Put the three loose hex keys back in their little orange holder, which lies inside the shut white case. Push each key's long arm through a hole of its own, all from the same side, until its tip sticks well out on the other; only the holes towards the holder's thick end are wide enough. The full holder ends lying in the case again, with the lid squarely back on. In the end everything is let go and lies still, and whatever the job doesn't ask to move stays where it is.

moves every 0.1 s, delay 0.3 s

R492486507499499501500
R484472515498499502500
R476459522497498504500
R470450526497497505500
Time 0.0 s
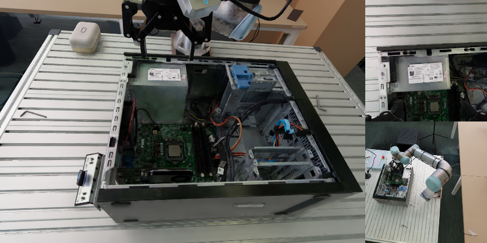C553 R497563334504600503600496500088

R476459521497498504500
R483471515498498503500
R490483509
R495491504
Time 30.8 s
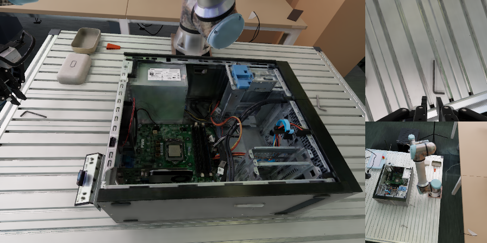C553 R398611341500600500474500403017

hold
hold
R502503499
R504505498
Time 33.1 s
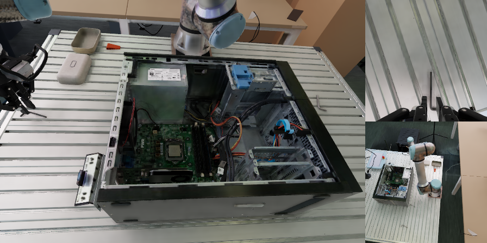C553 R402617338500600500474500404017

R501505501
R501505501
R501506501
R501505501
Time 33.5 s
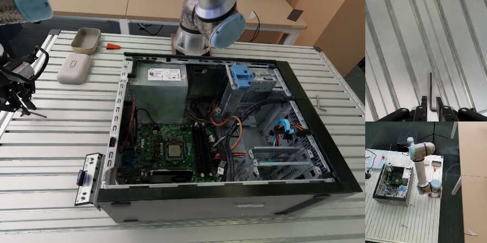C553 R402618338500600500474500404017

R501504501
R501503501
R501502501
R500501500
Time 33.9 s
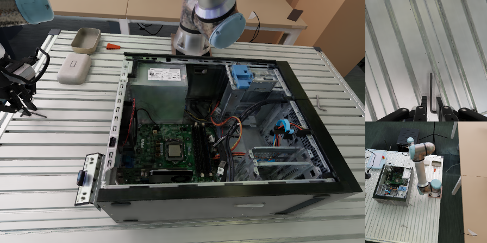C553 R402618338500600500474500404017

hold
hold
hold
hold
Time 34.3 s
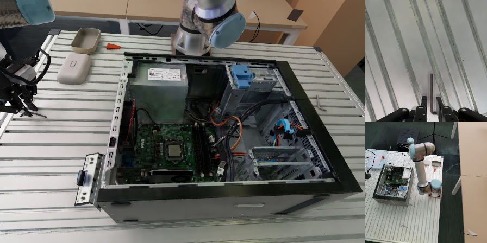C553 R402619338500600500474500404017

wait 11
R500500500500500500483
R500500500500500500483
R500500501500500500483
hold
R500500500500500500491
hold
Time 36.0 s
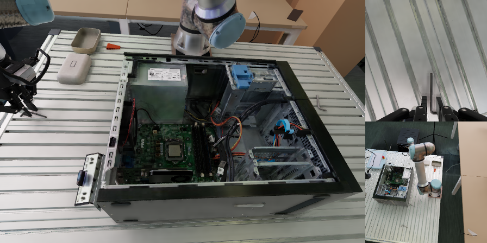C553 R402619338500600500473500404013

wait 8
R501493501
R501486501
R517476496500509500499
R533466490500517500500
R548460485500524500500
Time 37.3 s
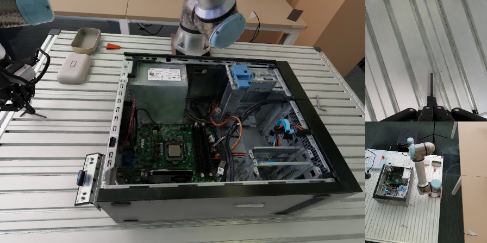C553 R402619338500600500474500404001

R560458483500529500500
R565456482500531500500
R567455481500532500500
R568455481500533500500
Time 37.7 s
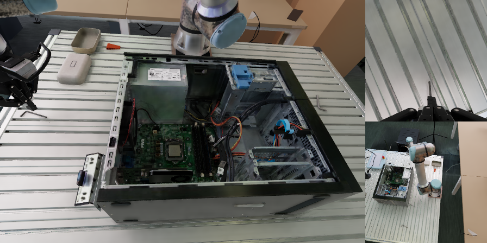C553 R409612336500600500463500407001

R569455481500533500500
R569455481500533500500
R570455481500533500500
R570455481500533500500
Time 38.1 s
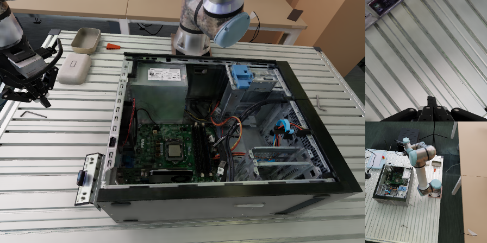C553 R424601332500600500440500420001

R570455482500533500500
R553466487500525500500
R536477491500517500500
R521487496500510500500
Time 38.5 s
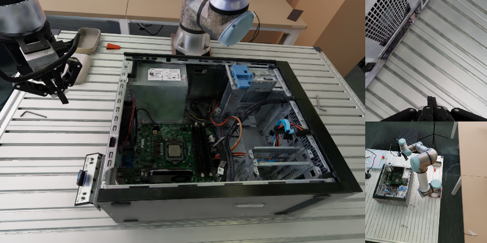C553 R441590327500600500420500440001

R511493498500505500500
R505497499
R503498500
hold
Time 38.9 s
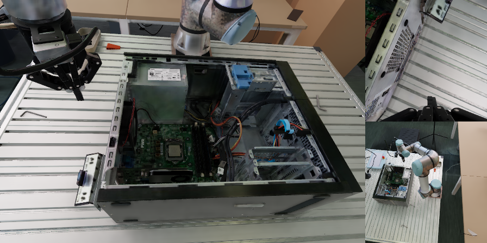C553 R451584324500600500411500454001

hold
hold
hold
hold
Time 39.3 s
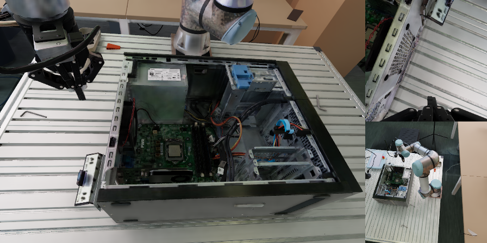C553 R452583324500600500410500456001

R499498500500500500517
R499496500500500500517
R499496500500500500517
R499496500500500500517
R498496499500500500509
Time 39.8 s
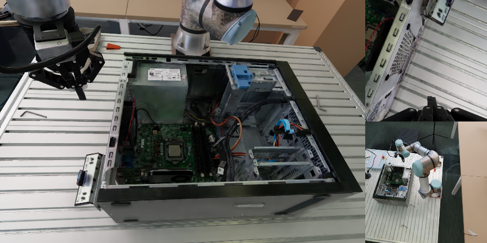C553 R452583324500600500410500456001

R498497499
R498498499
R499498499
hold
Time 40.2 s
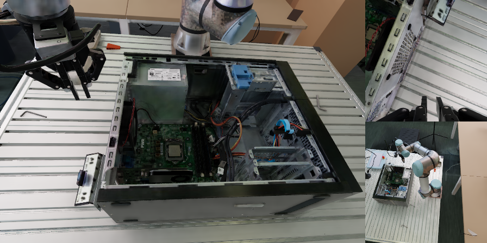C553 R452582324500600500410501456017

hold
hold
hold
hold
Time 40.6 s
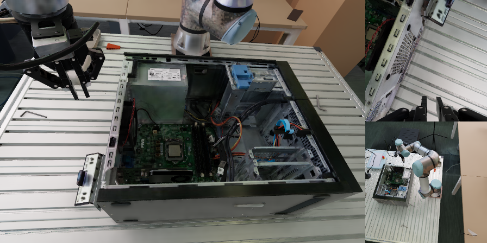C553 R452582324500600500410501456017

hold
R498502500
R492504501500497500500
R483508501500493500500
R471512502500488500500
R460517503500483500500
R450521505500479500500
R441526507500475500500
R434530510500472500500
R429534514500470500500
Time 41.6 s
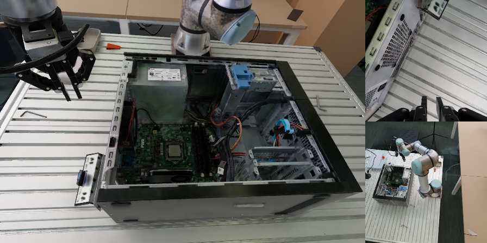C553 R446584325500600500415501448017

R426537518500469500500
R425539521500468500500
R425540524500468500500
R428540526499469500500
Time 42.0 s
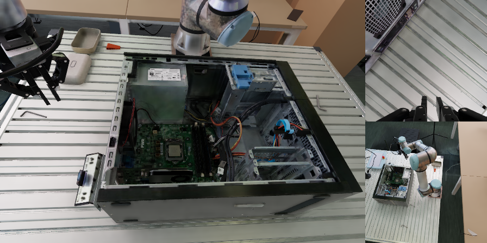C553 R431591327500600501428501430017

R433539527499471500500
R440536527499473500500
R449532525500477500500
R459526521500481500500
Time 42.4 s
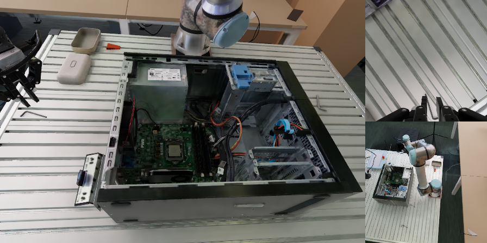C553 R413600332500600500449501414017

R470520516500486500500
R481513511500491500500
R489508506500494500500
R494504503500497500500
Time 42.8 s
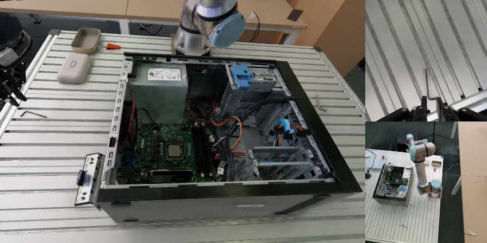C553 R400608338500600500467500406017

R497502502
R498501501
hold
hold
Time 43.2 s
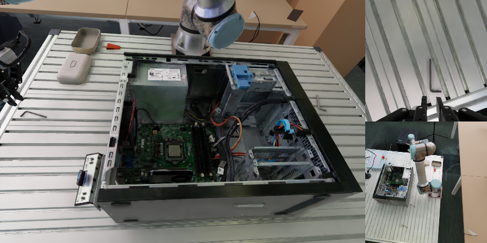C553 R397610340500600500473500404017

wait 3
R504503499
R506506498
R509509497
R511511497
R511511497
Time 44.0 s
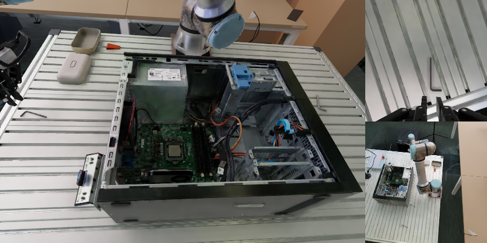C553 R396611340500600500473500404017

R511510497
R510509498
R509509498
R509508498
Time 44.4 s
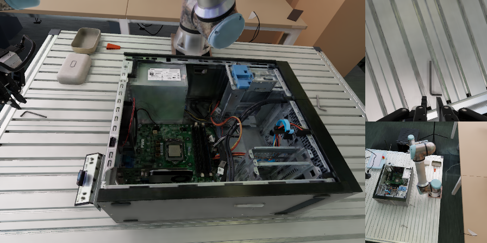C553 R398613339500600500473500404017

R508508498
R507507498
R507506498
R506506499
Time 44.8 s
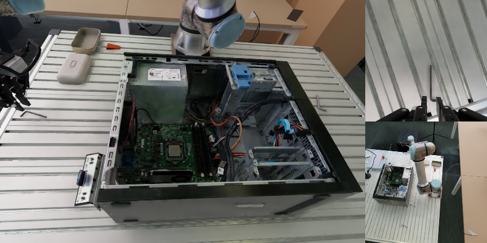C553 R400615339500600500473500404017

R506505499
R506505499
R505504499
R505504499
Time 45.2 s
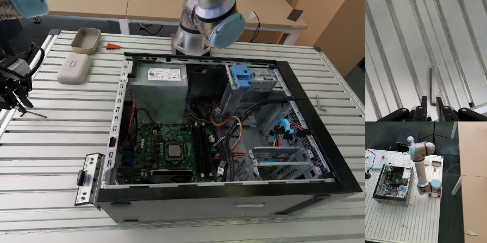C553 R401616338500600500473500404017

R504504499
R503504500
R503504500
R502505500
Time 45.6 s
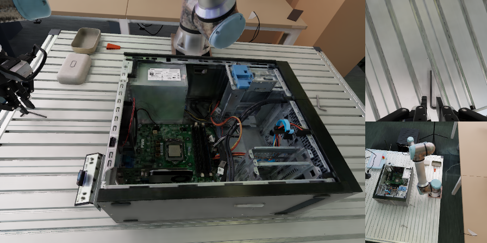C553 R402617338500600500473500404017

R502505500
R502505500
R502505500
R502505500
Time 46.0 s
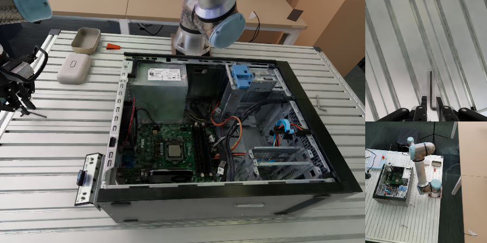C553 R402617338500600500473500404017

R502504500
R502503500
R502502500
R502502500
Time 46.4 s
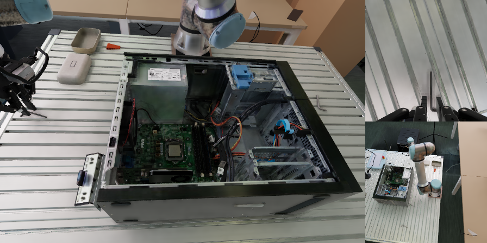C553 R402618338500600500473500404017

R502501500
hold
hold
hold
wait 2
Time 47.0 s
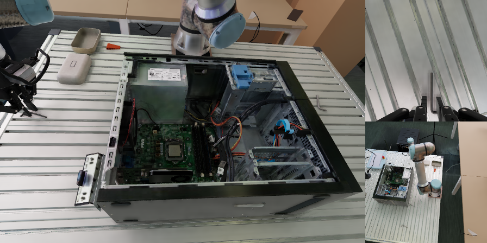C553 R402619338500600500473500404017

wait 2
R500500500500500500483
R500500500500500500483
R500500500500500500483
hold
R500500500500500500491
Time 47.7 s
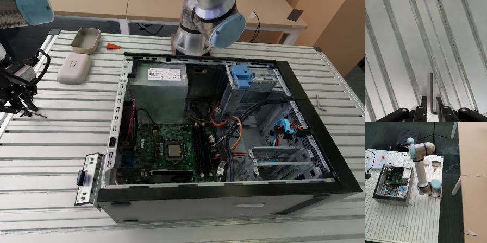C553 R402619338500600500473500404017

hold
hold
hold
hold
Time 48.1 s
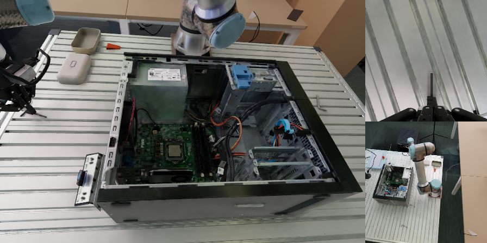C553 R402619338500600500473500404002

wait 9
R500493500
R500486500
R505480505500508500498
R509476509500516501498
R514474513500523501498
R519475517500528500498
R520475519500531500498
R521475520500532500498
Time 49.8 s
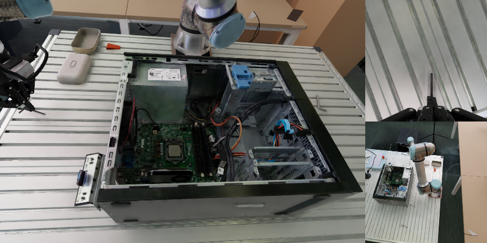C553 R404615339500600500468500405002

R522475520500533500498
R522475520500533500498
R522476520500533500498
R522476520500533500498
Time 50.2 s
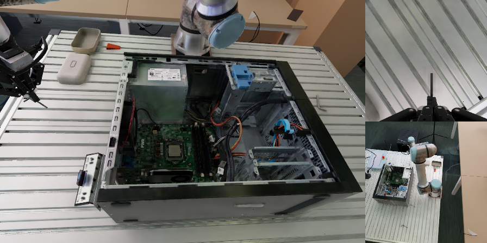C553 R408609343500600500446500416002

R522476520500533500498
R522476521500533500498
R522475521500533500498
R522475521500533500498
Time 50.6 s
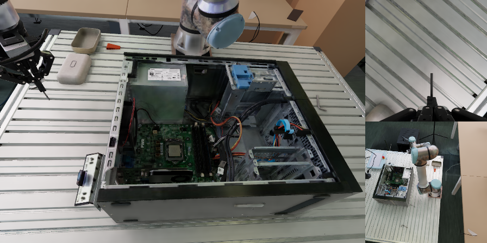C553 R413603348500600500425500434002

R522475520500533500498
R522475520500534500498
R523476520500534500498
R523476520500534500498
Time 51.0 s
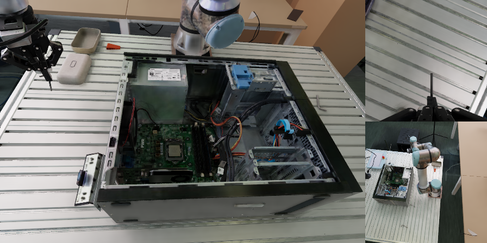C553 R419597353500600500410500457002

R517482516500525500498
R512488511500517500498
R506493507500510500498
R503496504500505500498
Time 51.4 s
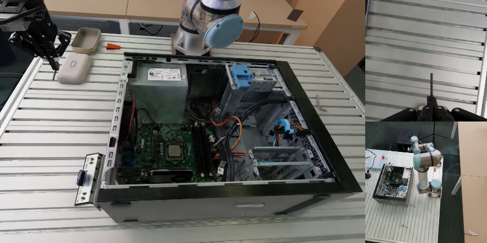C553 R424592357500600500401500484002

R501498502
hold
hold
hold
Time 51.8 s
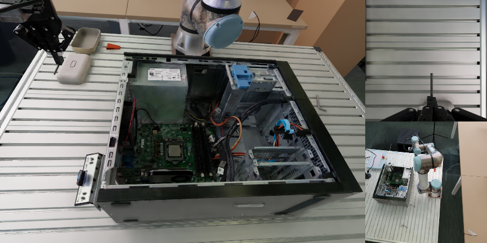C553 R426589359500600500400500495002

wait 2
R500501501
R500501502500502500498
R500502504500505500498
R500503506500510500498
R500504508500514500498
R500506511500519500498
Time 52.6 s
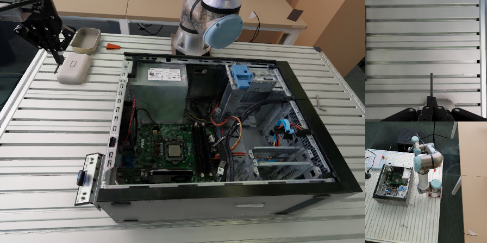C553 R426589360500600500400500496002

R500507513500523500498
R500508516500527500498
R501509518500531500498
R501510521500534500498
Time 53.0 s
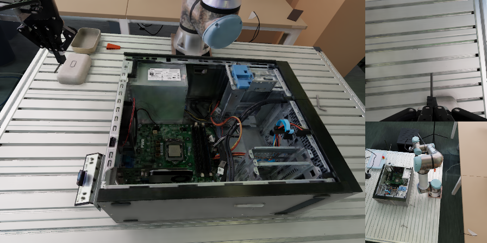C553 R426590362500600500400500507002

R502511522500538500498
R502512524500541500498
R503513525500543500498
R504514527500546500498
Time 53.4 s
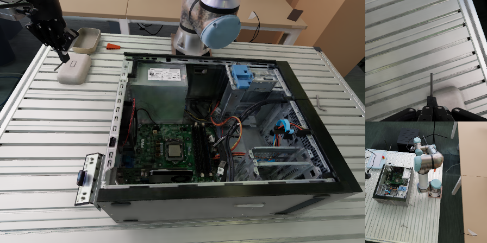C553 R427592366501600500405501531002

R505514528500548500498
R505515528501550500498
R506515529501551500498
R507516529501553500498
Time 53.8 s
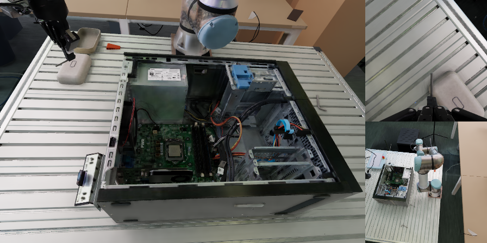C553 R427596372501600500422501562002

R508516529500554500498
R509516530500555500498
R509516529500555500498
R510516529500555500498
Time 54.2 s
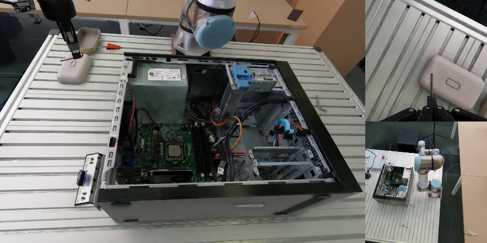C553 R429599379501600500454500589002

R511516528500555500498
R511516528500555501498
R512515527500555501498
R512515526500554501498
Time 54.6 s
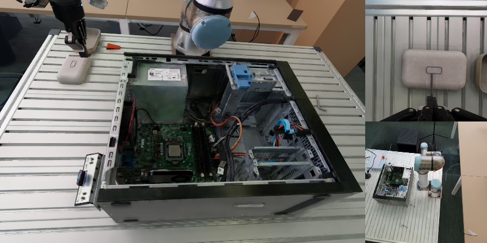C553 R431603386501600500499500600002

R513514525500553500498
R513514524500551500498
R513513522501549500498
R513513521501547500498
